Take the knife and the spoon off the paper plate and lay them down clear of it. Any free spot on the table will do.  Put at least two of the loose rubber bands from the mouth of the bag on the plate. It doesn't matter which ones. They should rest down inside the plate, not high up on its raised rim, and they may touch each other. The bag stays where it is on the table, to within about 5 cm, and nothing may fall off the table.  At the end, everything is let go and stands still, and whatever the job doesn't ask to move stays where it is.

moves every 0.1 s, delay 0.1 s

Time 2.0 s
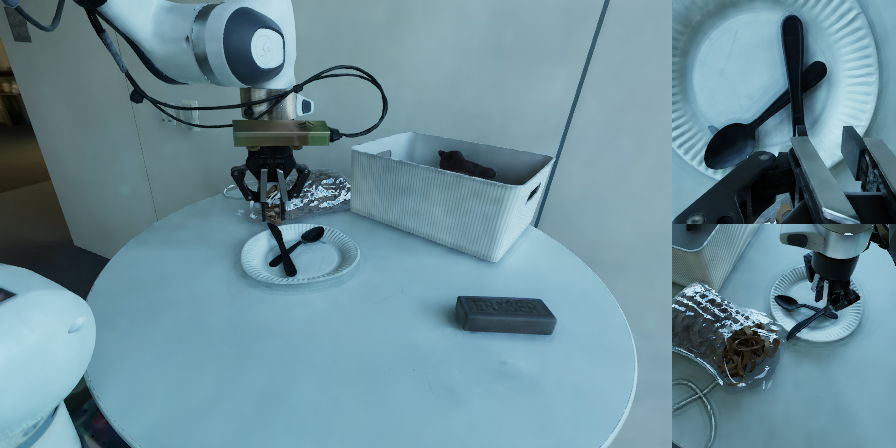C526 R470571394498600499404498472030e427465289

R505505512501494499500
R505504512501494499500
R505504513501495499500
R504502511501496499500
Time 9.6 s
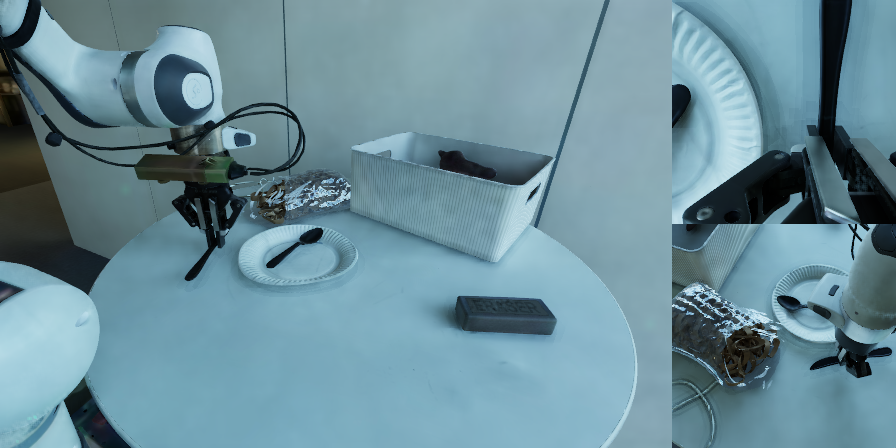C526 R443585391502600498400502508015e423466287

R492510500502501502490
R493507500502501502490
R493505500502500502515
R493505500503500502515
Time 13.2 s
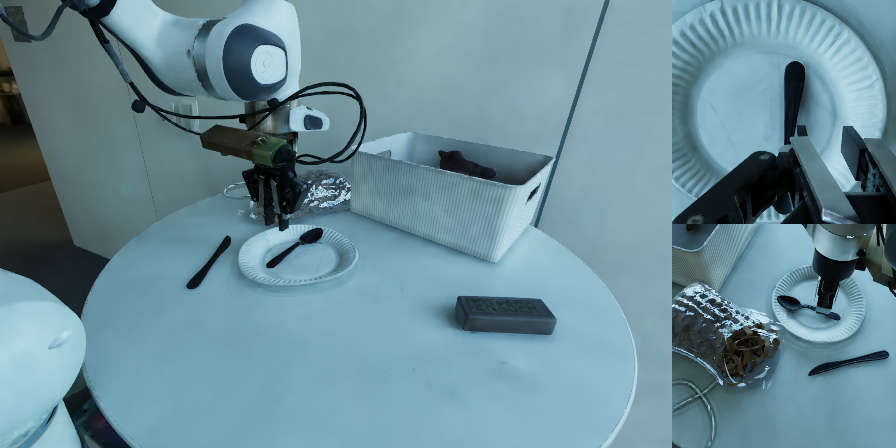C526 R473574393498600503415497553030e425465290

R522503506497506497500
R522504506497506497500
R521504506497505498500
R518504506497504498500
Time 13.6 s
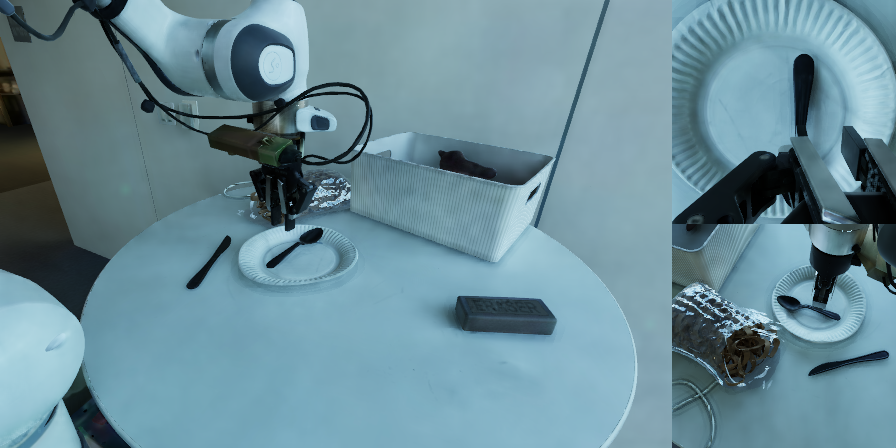C526 R475574393497600503417497556030e426465291

R516503506497504497500
R513503506497503497500
R512503505497503497500
R512503505497502497500
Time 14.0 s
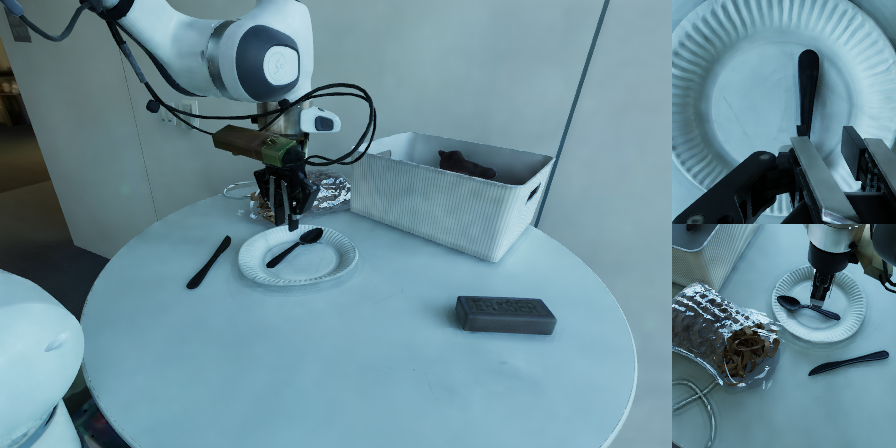C526 R476574393497600502418497557030e426465293

R512503505497502497500
R510503505497502498500
R507503504
R503501502
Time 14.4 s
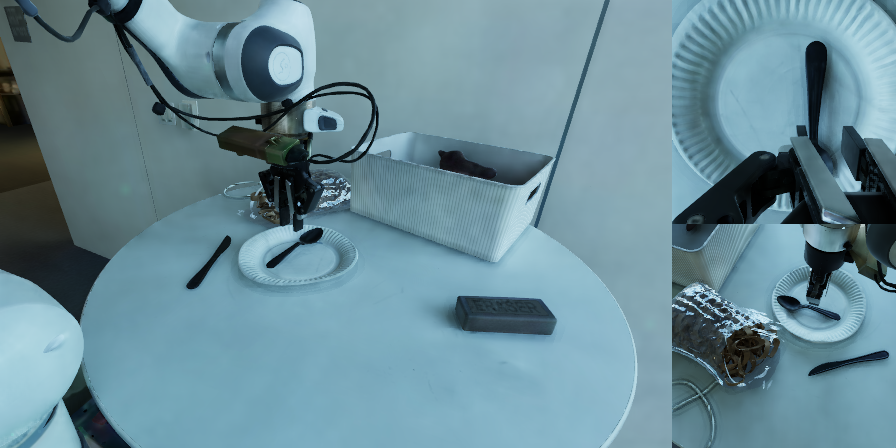C526 R479575395500600501419499558030e427465295

hold
R499498498
R498498497
R498498497
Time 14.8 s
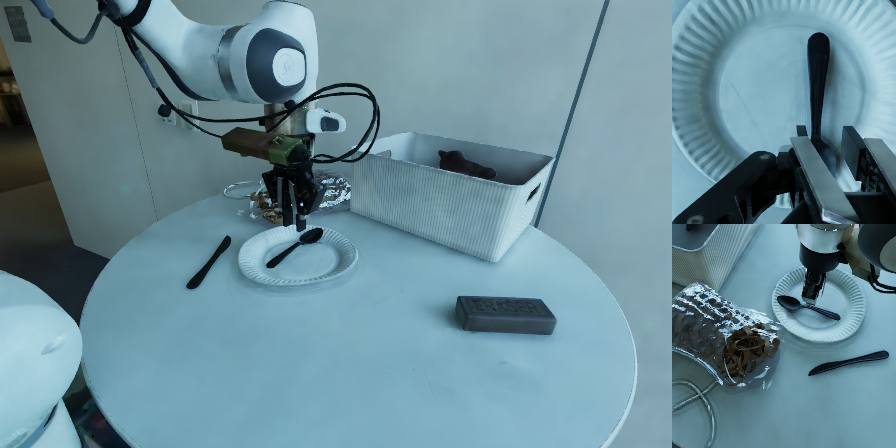C526 R480576395500600500419500558030e428465297

R498498497
R498498498
R499498498
R499498498
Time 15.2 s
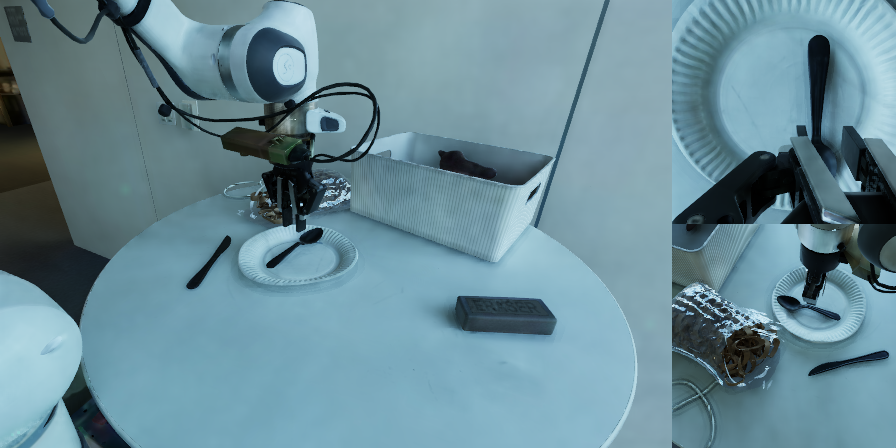C526 R479575395500600499419500558030e428465296

R499498498
R499499499
hold
hold
R499501499
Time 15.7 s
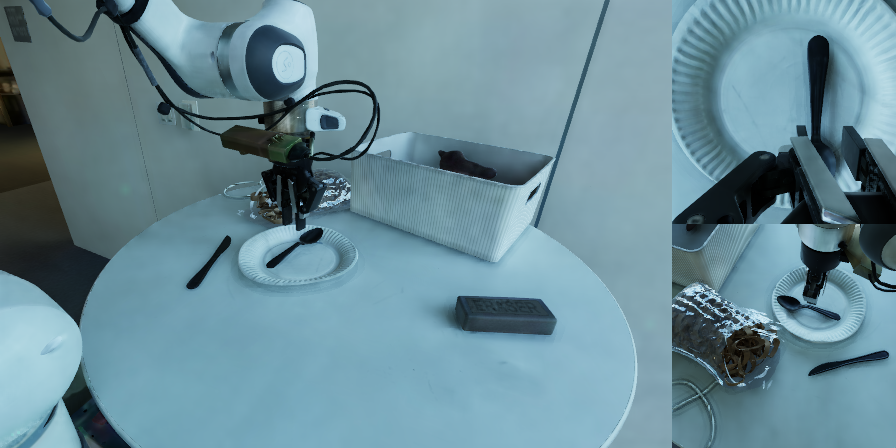C526 R479575395500600499419500558030e427465296

R499501499
R499501499
R499501499
R498513499
R498524499
R499531500
R501535503
R502531505
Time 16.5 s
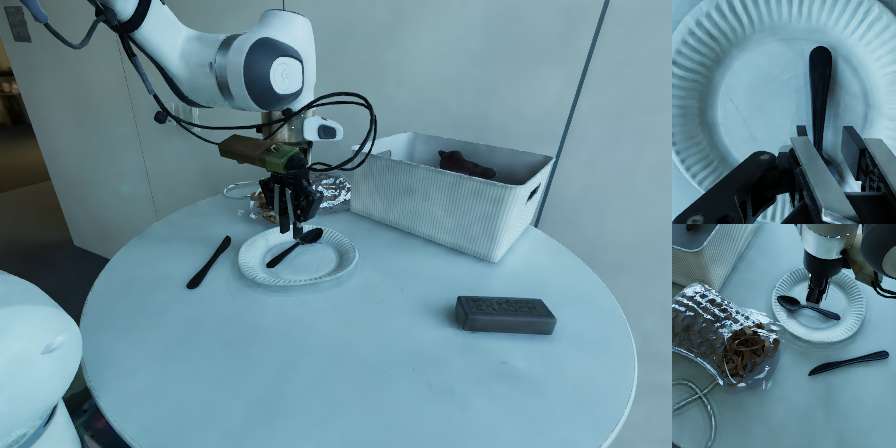C526 R478581393499600498419500558030e428465297

R503527506
R504518507
R505512507
R505507507
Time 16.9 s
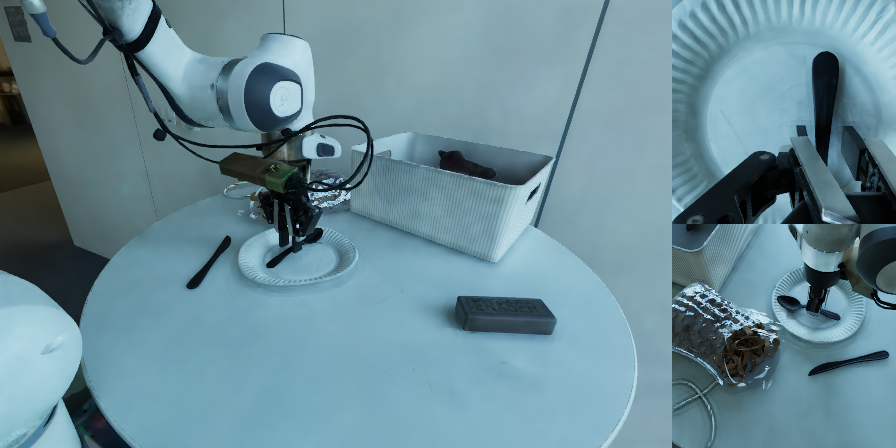C526 R478586393499600498419500558030e429465300

R504505506
R504505506502500499470
R504505506502500499470
R504505505501500500474
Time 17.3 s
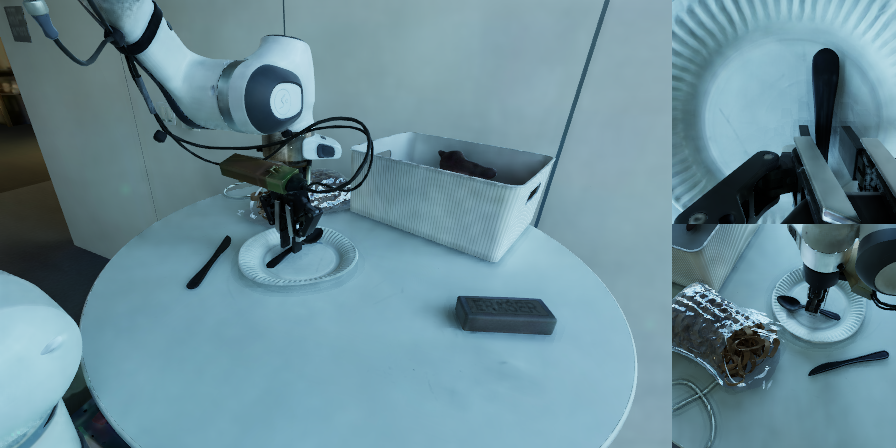C526 R478586394500600499419500558016e429465300

R503504503501500500484
R502503502500500500490
R502503502500500500490
R502503502500500500490
R502503502
R502503502
R502504502
R502504502
R502483502
R502463502
R502464501
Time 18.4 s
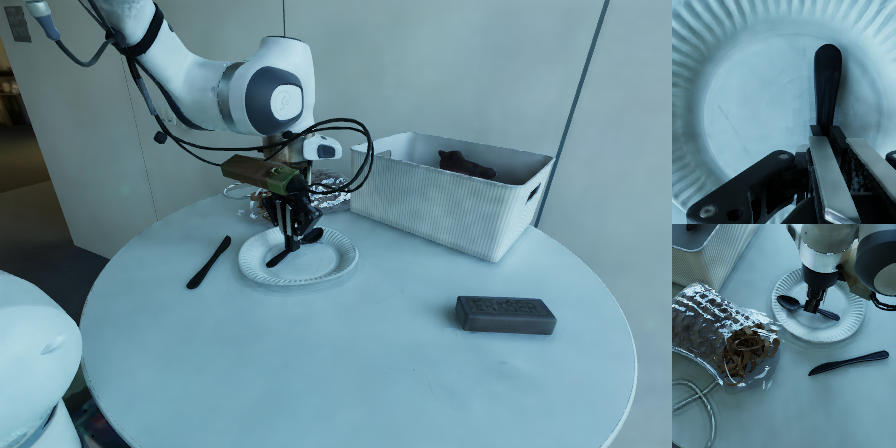C526 R479585395500600500419500558010e429465300

R500469498
R497479495
R496486494
R496489494
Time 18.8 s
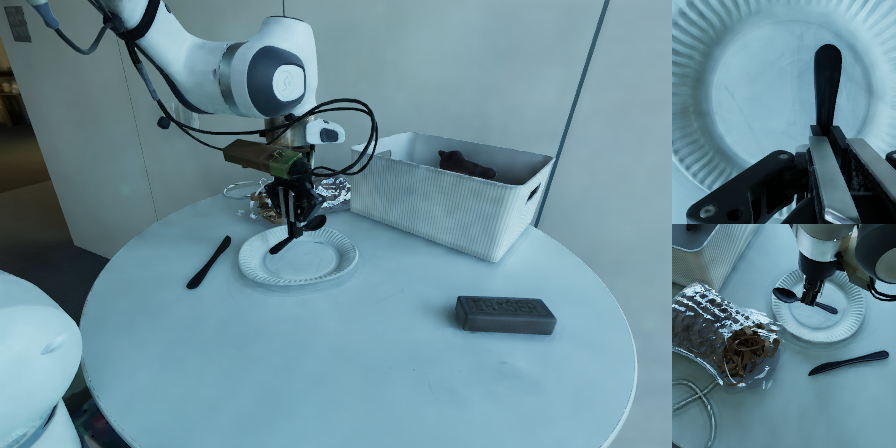C526 R480580396500600500419500558010e428465298

R497490496
R498493497
R498496499
hold
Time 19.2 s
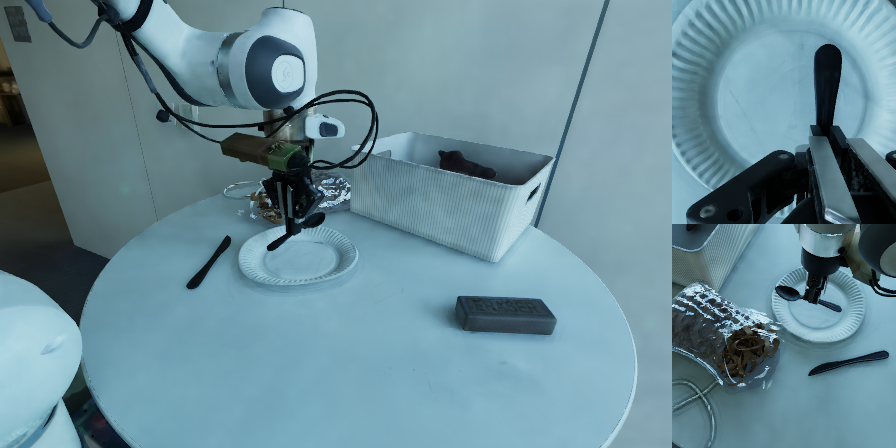C526 R479577394500600500419500558010e428465297

hold
hold
hold
hold
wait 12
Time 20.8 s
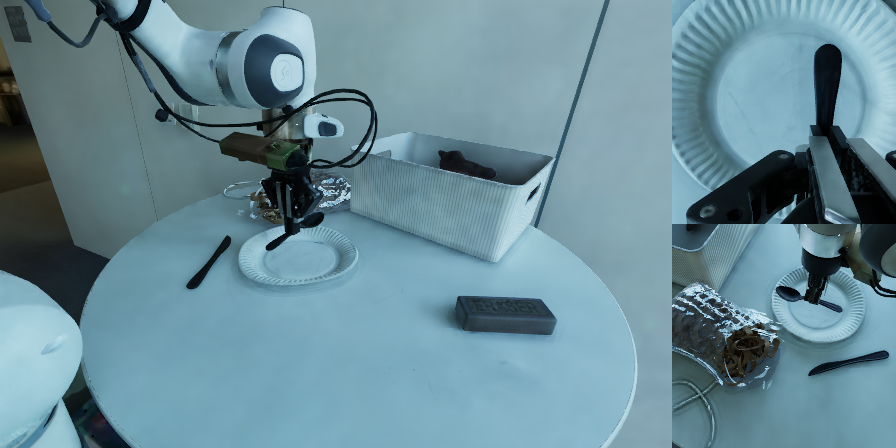C526 R479577394500600499419500558010e427465296

R486498499
R471496498501499500490
R470496497
R461494493501499500490
R457492490
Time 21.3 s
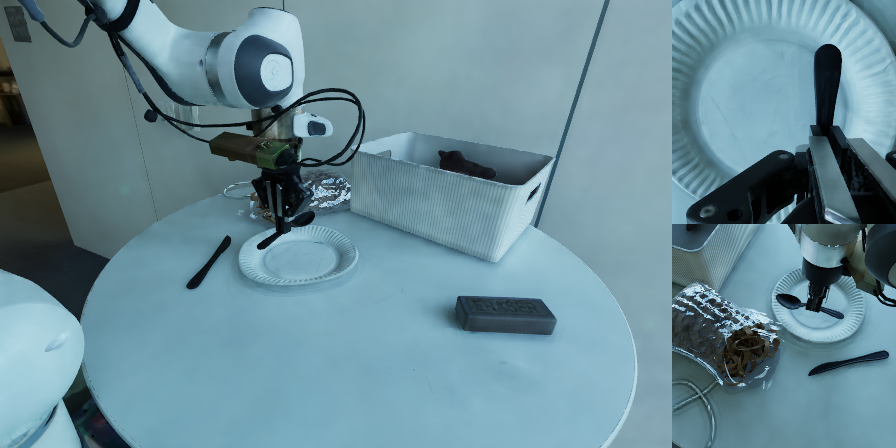C526 R472578396500600499417501555010e426465295

R451490489501500501490
R447490491
R445491493501500501490
R445493495
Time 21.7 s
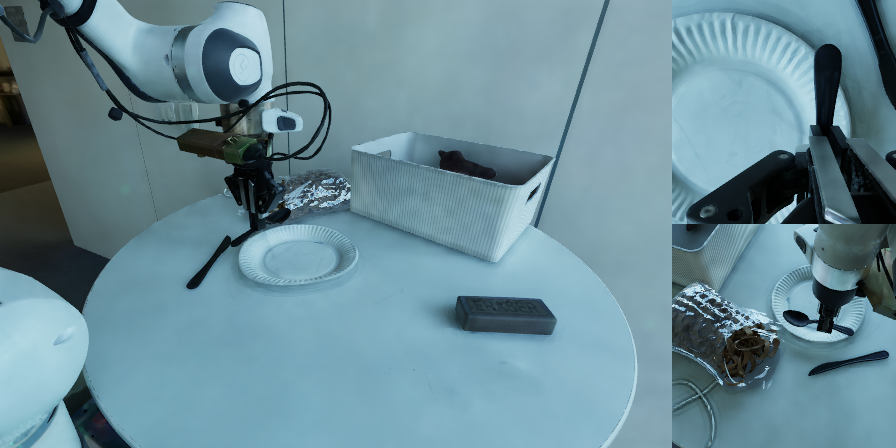C526 R458576395501600498415502553010e423465291

R461495494
R462496497501501502490
R461497500
R454498504501500502490
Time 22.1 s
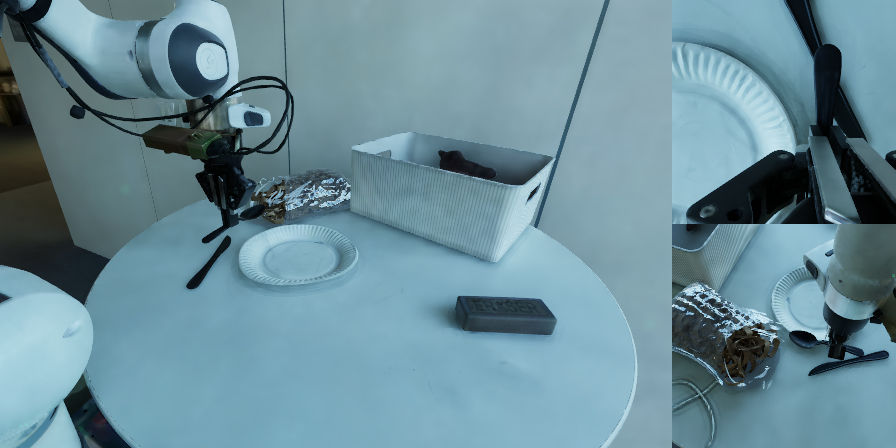C526 R447575397501600499414502551010e421465288

R464498502
R463499504
R461500506501501502490
R457501509
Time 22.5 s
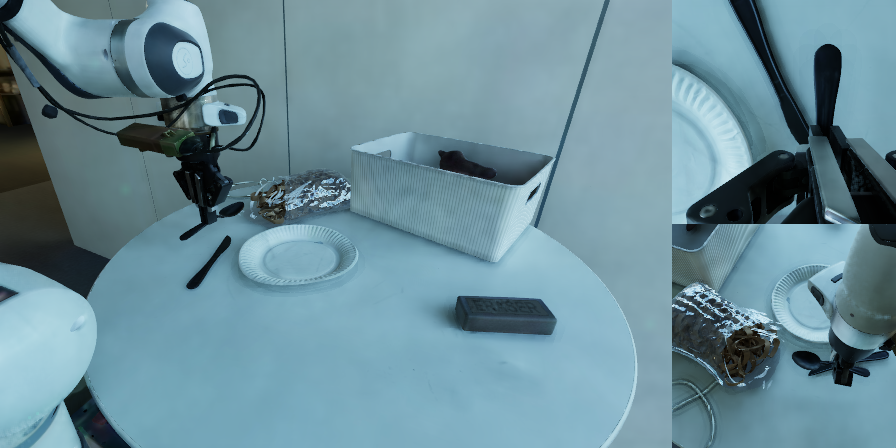C526 R436575399501600499413502549010e421465288

R456507511
R461512512
R467515513
R478512511501502502490
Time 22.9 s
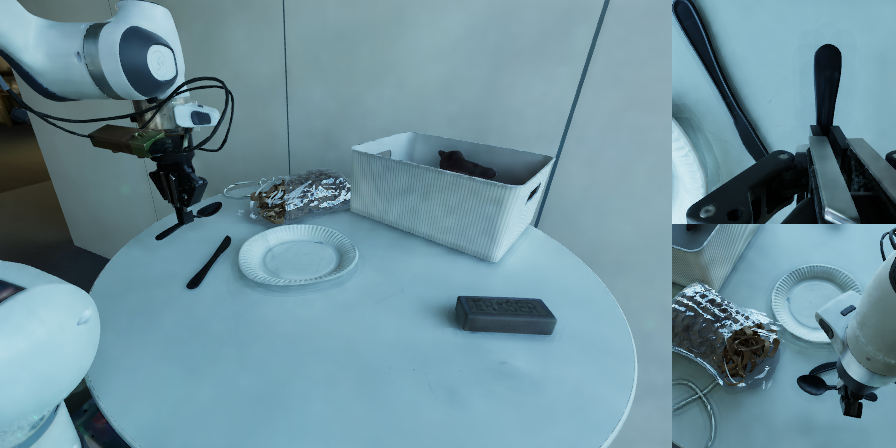C526 R424577400502600499412502548010e420465290

R486514509501502502490
R490514508501503502490
R492515507501503502490
R492514506501503502490
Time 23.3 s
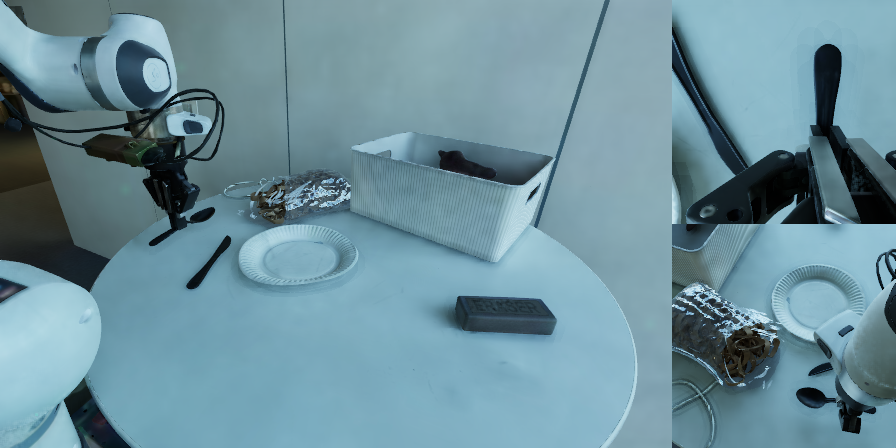C526 R421581402502600499412502548010e420465293

R493513505501503502490
R494511503501503502490
R495511502501503502490
R496511502502503502490
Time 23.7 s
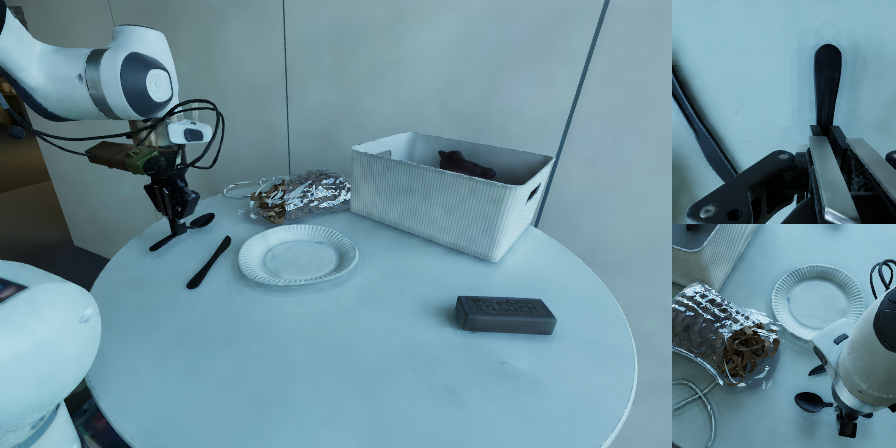C526 R420585403501600498412502548010e421465296

R496511501502503501490
R496508501502503501490
R496505500501503501490
R497503500501503501530
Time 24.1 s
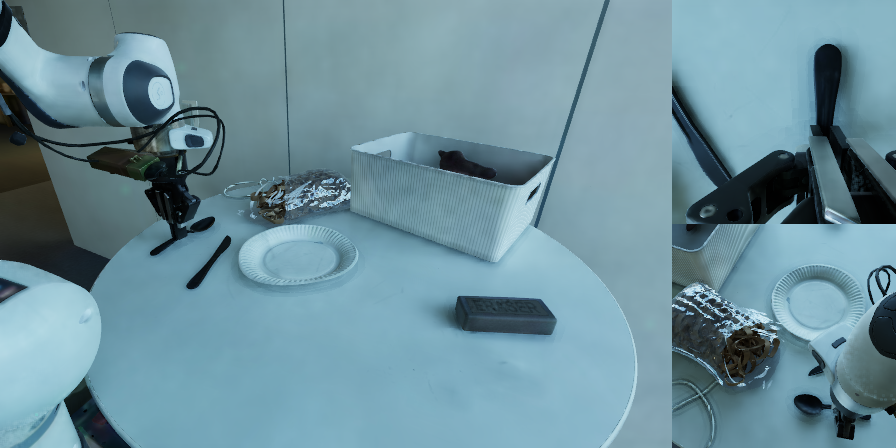C526 R420587403501600498412501548010e421465298

R498502500501502501530
R498502501502502501528
R498502501502502501519
R498502500501502501510
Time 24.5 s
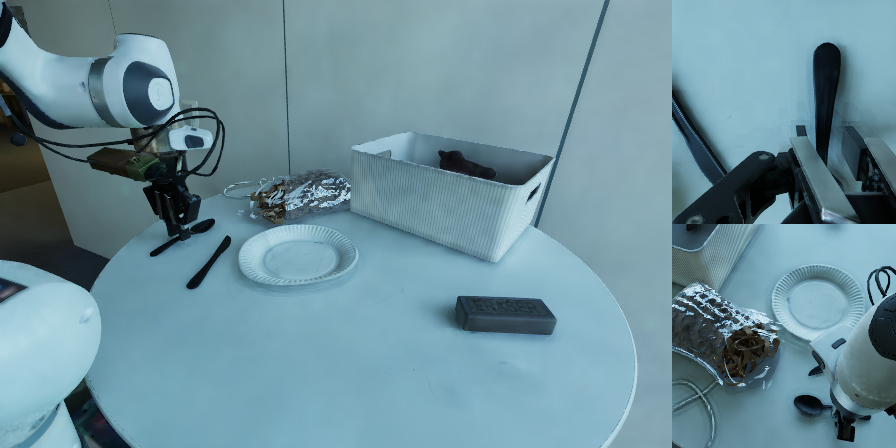C526 R420587403501600499412501548039e421465298

R498501499
R498500499
hold
hold
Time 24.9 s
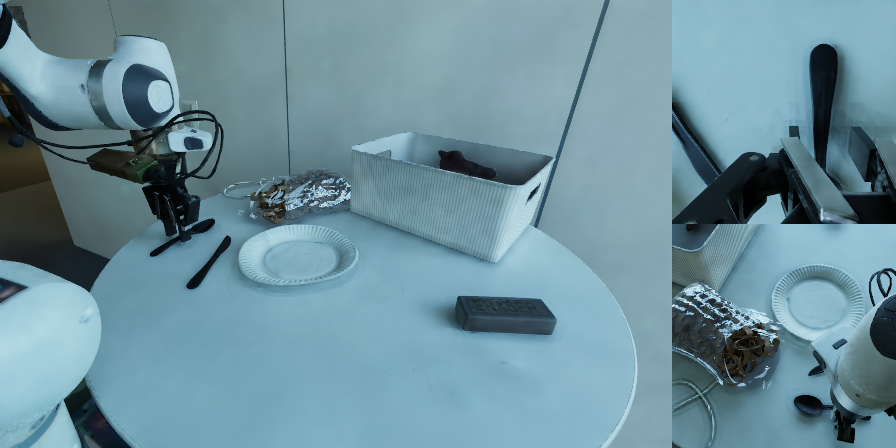C526 R419587403500600499413500549040e421465298

hold
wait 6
R501484500
R501468500500501500500
R504449502500503500500
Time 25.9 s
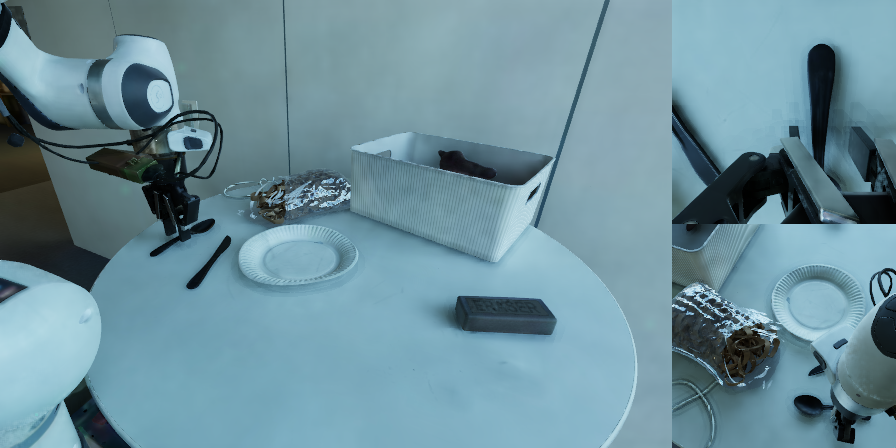C526 R419586403500600500413500550040e420465296

R507434503499506500500
R518440511499507500500
R527452517499507500500
R532467521498506501500
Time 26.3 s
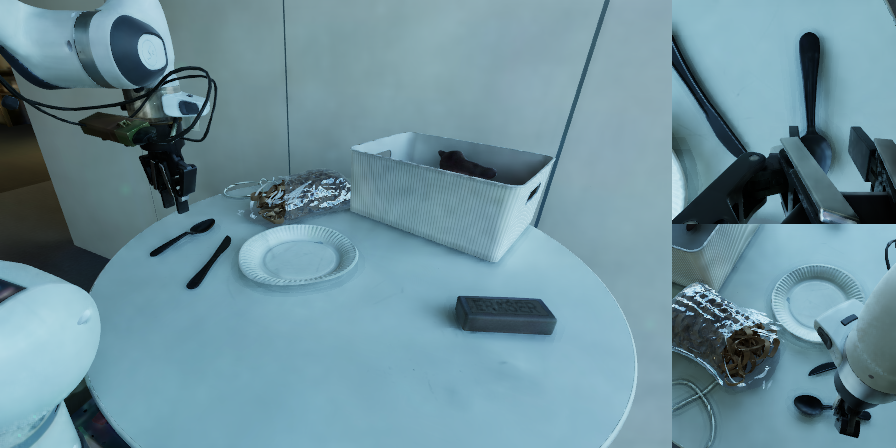C526 R422568406500600503416499554040e420465291

R537481525497506501500
R540490529496505500500
R541496532495504500500
R543499534495503500500
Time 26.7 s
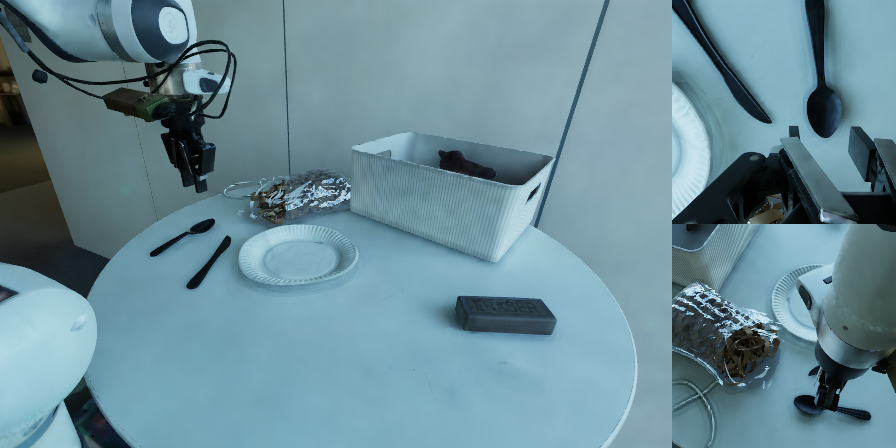C526 R431563412499600504420497561040e421465294

R545500535495503500500
R545500535495503499500
R546499535495503499500
R546499535496503499500
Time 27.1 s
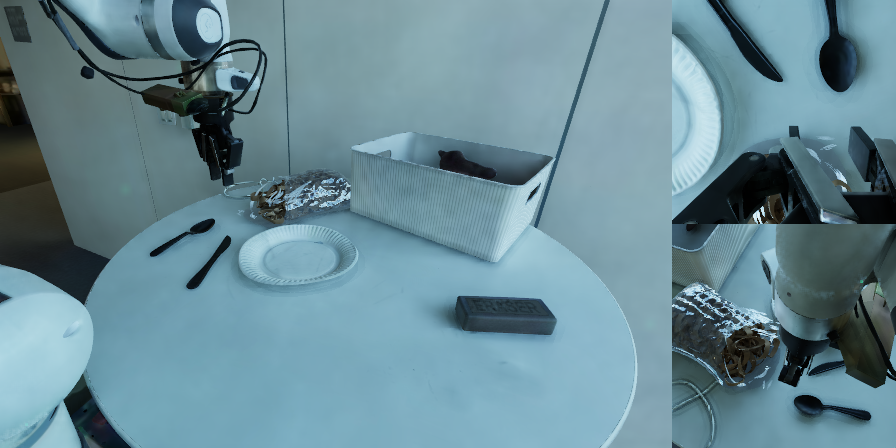C526 R442562421499600503424497565040e424466303

R544499533496502499500
R535500525496501499500
R530500521495500499500
R527500518495500499500
